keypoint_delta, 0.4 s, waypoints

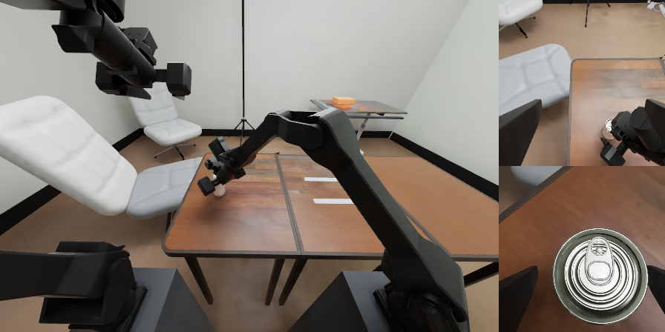R -126 431 479, -42 79 44, 72 0 70, 86. L -218 82 422, 2 63 78, 100 0 -2, 86. Camera 491, 1 58 81, 100 -1 0

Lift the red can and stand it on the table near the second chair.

R525457474501501499501501499 L500500500504499500495499500
